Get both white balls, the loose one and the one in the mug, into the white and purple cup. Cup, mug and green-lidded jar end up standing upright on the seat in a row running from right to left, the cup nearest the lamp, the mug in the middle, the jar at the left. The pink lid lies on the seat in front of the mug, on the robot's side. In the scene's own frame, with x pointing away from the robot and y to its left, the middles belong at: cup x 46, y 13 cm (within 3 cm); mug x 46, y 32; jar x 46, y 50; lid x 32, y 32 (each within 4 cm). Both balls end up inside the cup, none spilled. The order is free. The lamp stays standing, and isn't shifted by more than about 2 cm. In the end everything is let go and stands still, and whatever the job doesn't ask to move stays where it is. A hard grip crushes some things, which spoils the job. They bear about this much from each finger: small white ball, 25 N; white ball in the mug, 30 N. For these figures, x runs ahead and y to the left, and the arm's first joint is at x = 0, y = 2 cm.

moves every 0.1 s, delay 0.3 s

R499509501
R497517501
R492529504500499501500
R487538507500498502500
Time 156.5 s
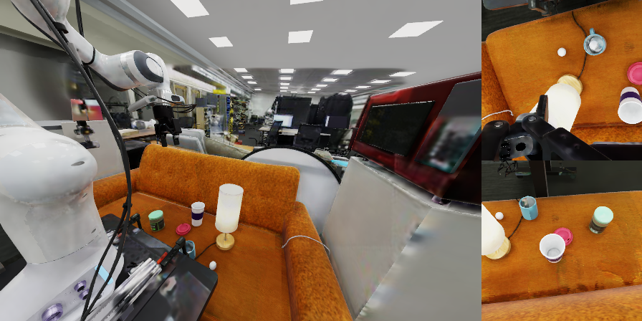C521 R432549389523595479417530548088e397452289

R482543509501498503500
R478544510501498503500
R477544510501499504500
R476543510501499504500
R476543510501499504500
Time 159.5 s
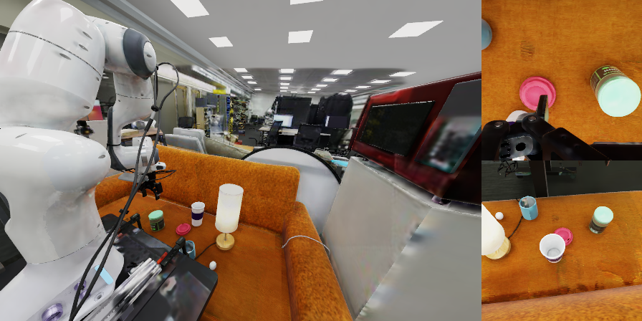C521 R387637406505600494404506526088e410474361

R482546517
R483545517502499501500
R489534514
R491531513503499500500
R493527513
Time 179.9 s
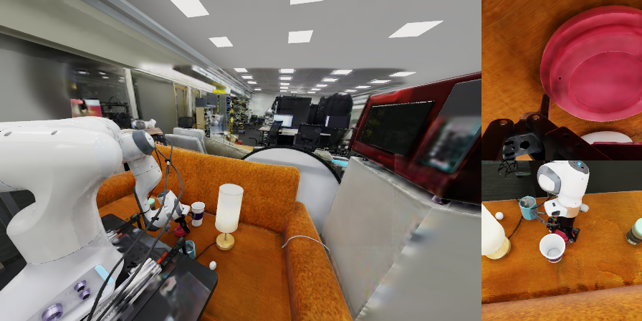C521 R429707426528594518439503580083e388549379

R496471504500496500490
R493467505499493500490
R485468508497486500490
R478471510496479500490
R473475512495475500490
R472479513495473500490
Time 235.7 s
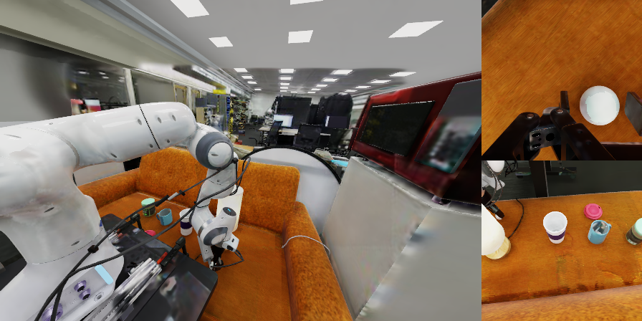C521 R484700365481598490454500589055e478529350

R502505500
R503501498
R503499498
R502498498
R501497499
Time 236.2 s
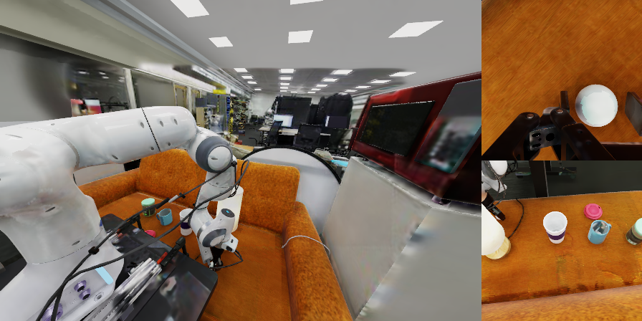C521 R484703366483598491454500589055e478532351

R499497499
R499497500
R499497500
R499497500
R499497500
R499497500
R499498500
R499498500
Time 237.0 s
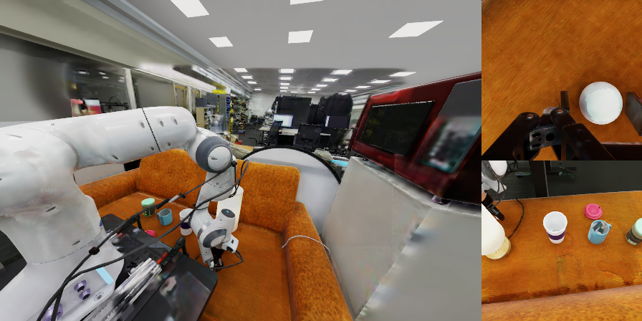C521 R485703366484598491455501589055e478532351

R498498499
R498498499
R498498499
R498499499
hold
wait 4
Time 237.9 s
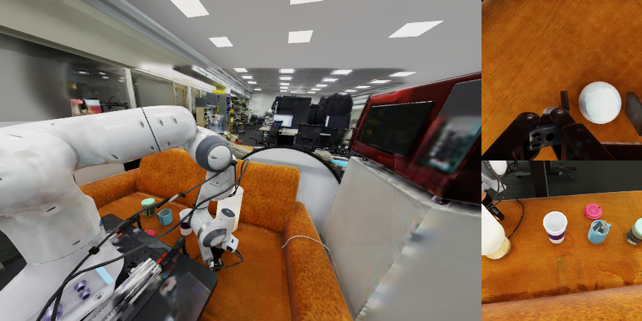C521 R485702366484598491455501589055e478532351

R500500500500499500482
R500500500500499500482
R500500500500499500486
hold
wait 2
R500487500
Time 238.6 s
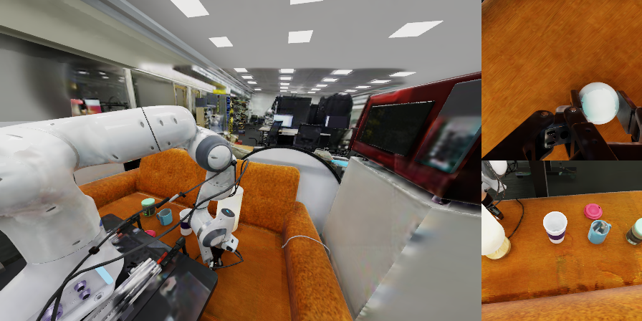C521 R485702366484598491454501589037e477531352

R500474500
R496462504501501500500
R492454508501502499500
R480449519503504496500
R469446529504506494500
R459448538505507491500
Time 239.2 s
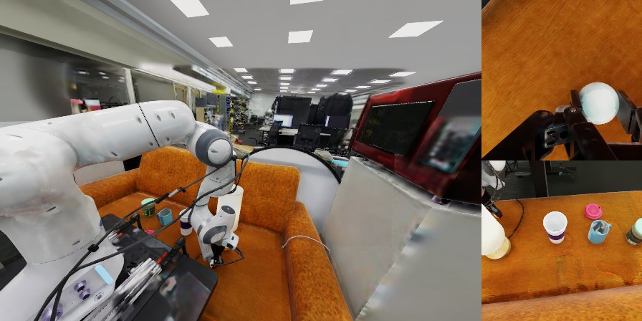C521 R485695367484598491454500589037e476524353

R454450542505508490500
R453451544506508490500
R454452543506507491500
R457453540506504493500
R460454538505502494500
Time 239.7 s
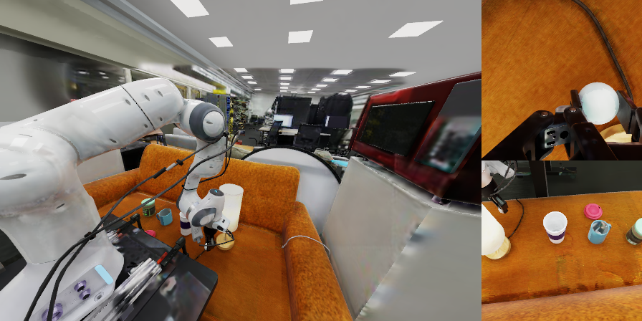C521 R471678381493600498459499591037e465509361

R466459534504501496500
R471464531504500497500
R473471531502500498500
R474478530501500499500
R474484533499500500500
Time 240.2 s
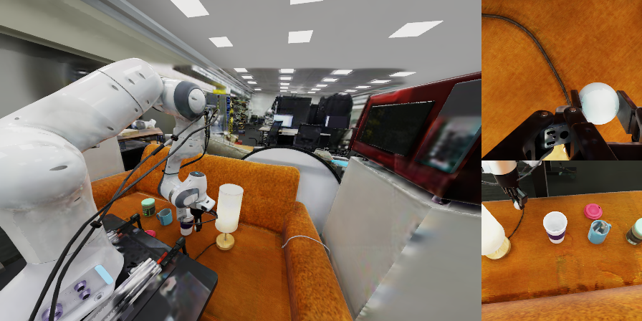C521 R455663395500600503458497591037e446496369

R474488535498500501500
R476493538497500502500
R478497542496500502500
R481501542496500502500
R484504540496501501500
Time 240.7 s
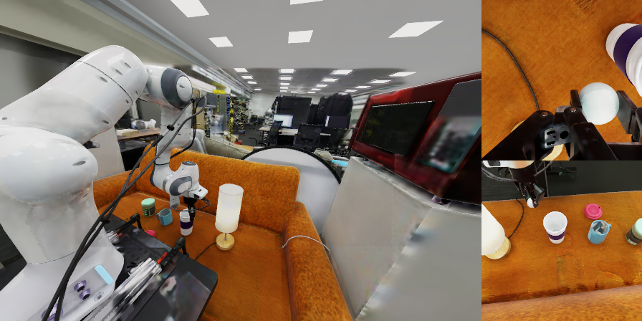C521 R443656405499600502455498589037e434490371

R489505534497501501500
R492508529497502500500
R495510525498502500500
R497512522498502500500
R498513520
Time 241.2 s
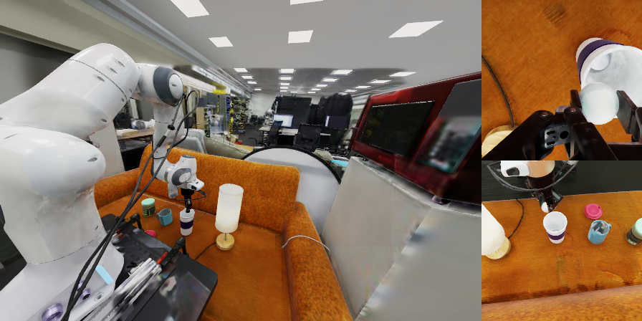C521 R434655416496600496453501588037e426490372

R499513518
R501515516499502500500
R502517513
R503518512
R503519511
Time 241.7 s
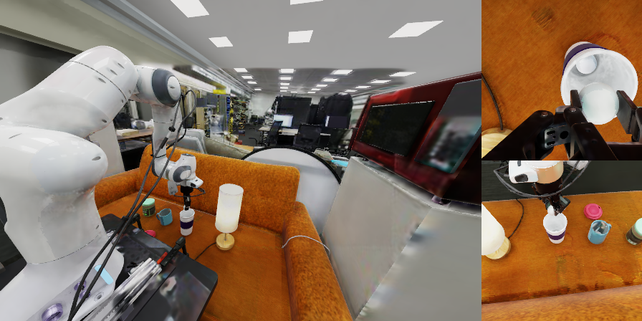C521 R431656420495600494452503588037e423491374

R503517510
R504514510
R504511510
R504509510
R504508510
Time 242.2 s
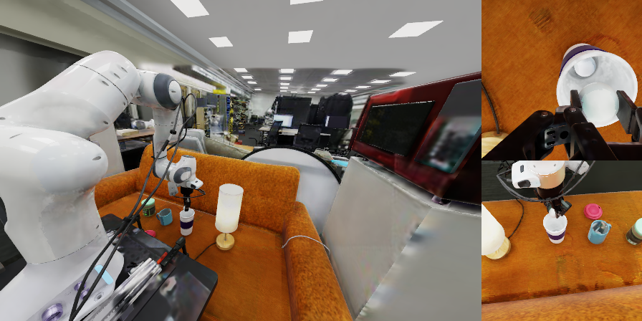C521 R431659420495600493452503588037e423493375

R504508510
R504508508
R503507505
R502505502
hold
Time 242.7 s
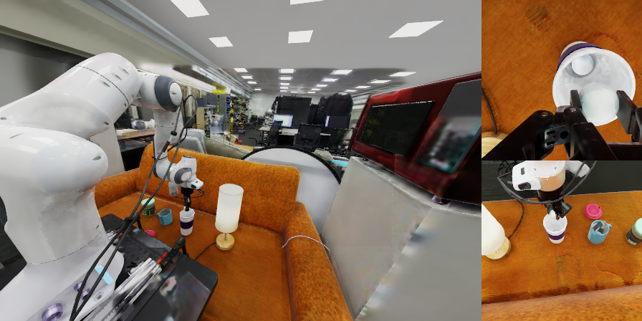C521 R431660422495600494453503588037e424495376

hold
R500497500
R500497499
R500497499
R500497499
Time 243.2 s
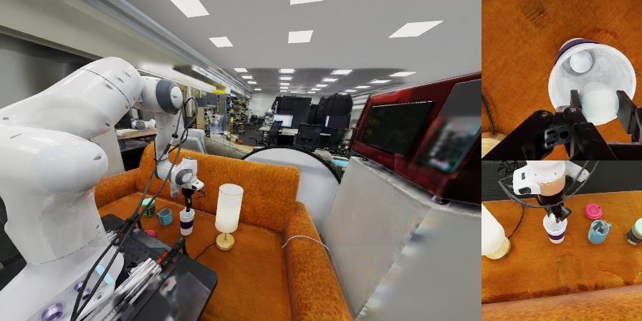C521 R432662423495600494454503589037e423497377

R500497499
R500497499
R500497499
R500497499
R499508498498500499500
R498518497496500499500
R498529497497500499500
R498538499
R499542500
R501542501
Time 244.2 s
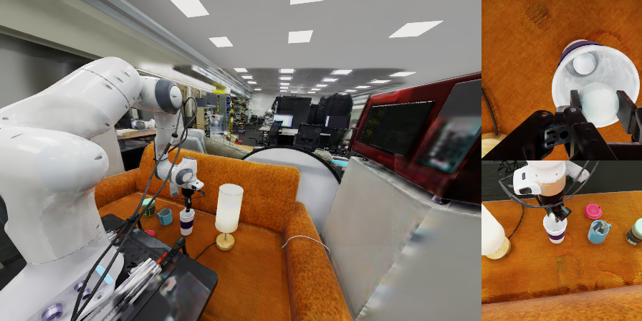C521 R431663422496600491454506589037e423499378

R502532504
R502523506
R502515507502500499507
R501510507502500499507
R501508506
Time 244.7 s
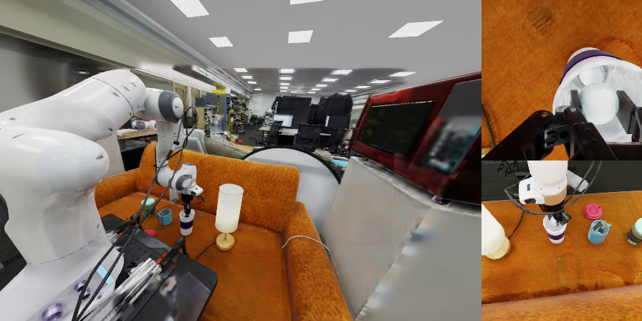C521 R431673420496599488454508588037e422506380

R501508504
R502496504
R502483504
R502463505
R502445505
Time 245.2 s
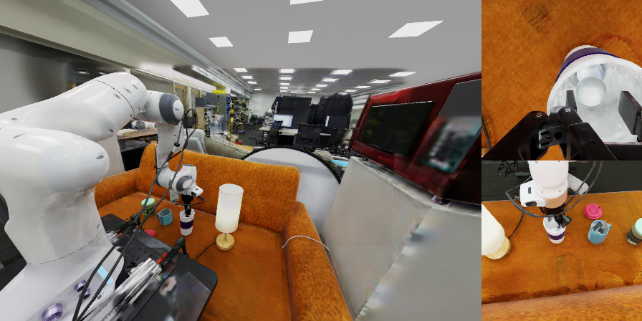C521 R431674422496599489454508588044e422506380

R501438502500500500500
R501436497500500500500
R502440495502500499500
R504445495504500498500
R504450493504500497500
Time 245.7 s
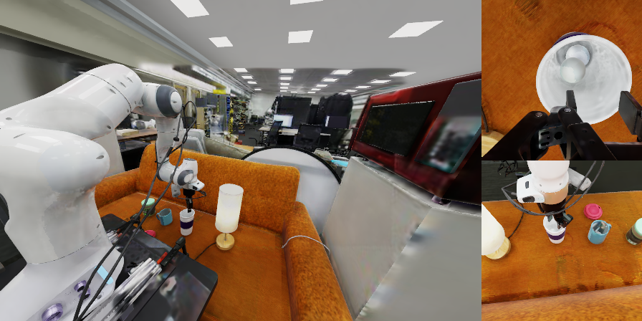C521 R433663427497600493454505589044e421500378

R503453493504500497500
R501466492503500498500
R498477490
R498486489
R499491490
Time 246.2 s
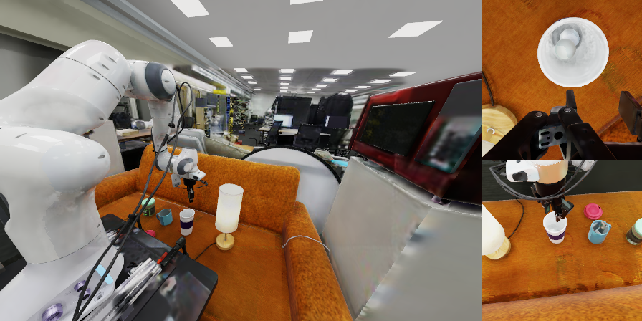C521 R435646430500600499454501589044e420487372

R499493491
R499493492
R499493493
R499494495
R500495498
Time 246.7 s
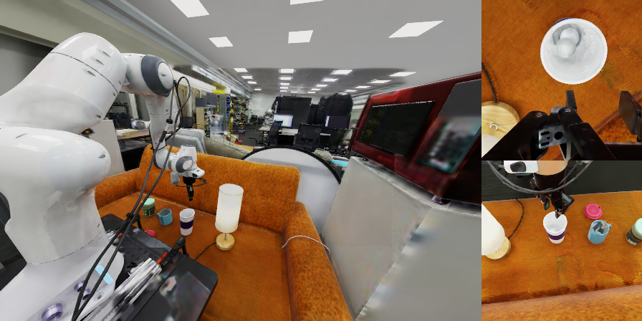C521 R435644429501600499454501589044e419484370

R500498500
hold
hold
R500502501
R500502501
